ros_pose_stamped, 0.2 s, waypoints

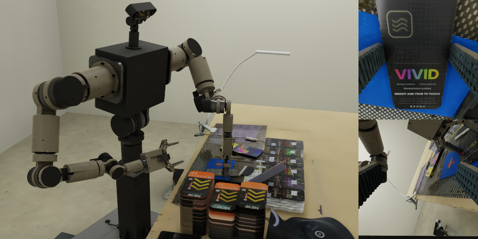R 315 -31 130, 32 95 0, 40 -14 -91, 76. L 458 127 6, 0 0 -100, 53 -85 0, 69. Base. Camera 1204 -1387 871, -52 78 -34, 83 55 0
right_pose: {position: {x: 0.3154, y: -0.0314, z: 0.1304}, orientation: {x: -0.707, y: -0.037, z: -0.262, w: 0.655}}
right_gripper: {position: 0.0756}
left_pose: {position: {x: 0.4579, y: 0.1265, z: 0.0059}, orientation: {x: 0.962, y: 0.273, z: -0.001, w: 0.001}}
left_gripper: {position: 0.0686}
base: {forward: 0.0000, left: 0.0000, turn_left: 0.000}

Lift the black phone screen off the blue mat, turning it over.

right_pose: {position: {x: 0.3154, y: -0.0323, z: 0.1305}, orientation: {x: -0.708, y: -0.037, z: -0.263, w: 0.655}}
left_pose: {position: {x: 0.4574, y: 0.1271, z: 0.0097}, orientation: {x: 0.963, y: 0.269, z: 0.000, w: 0.000}}
left_gripper: {position: 0.0567}
base: {forward: -0.0008, left: -0.0001, turn_left: 0.000}
